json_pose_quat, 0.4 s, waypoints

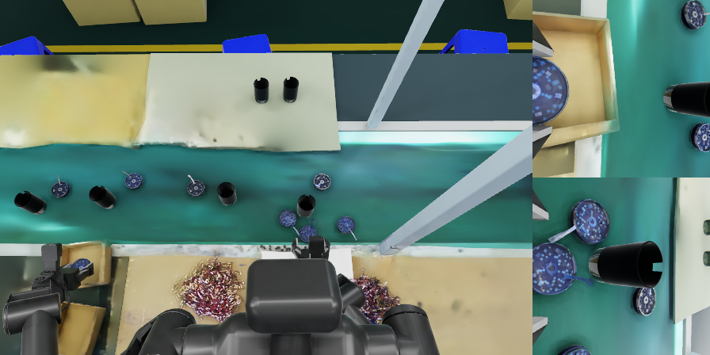R 329 -99 44, 79 2 -62, 3 -100 0, 86. L 224 666 94, 50 3 -87, 4 -100 -1, 65. Camera 45 30 1313, 38 2 -92, 1 -100 -2
{"right": {"position": [0.329, -0.099, 0.044], "rotation": [0.007, -0.899, -0.014, -0.437], "gripper": 0.086}, "left": {"position": [0.224, 0.666, 0.094], "rotation": [0.009, -0.966, -0.016, -0.259], "gripper": 0.065}}

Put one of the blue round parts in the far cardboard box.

{"right": {"position": [0.341, -0.098, 0.026], "rotation": [0.007, -0.899, -0.013, -0.437]}, "left": {"position": [0.220, 0.666, 0.054], "rotation": [0.007, -0.967, -0.018, -0.256], "gripper": 0.045}}
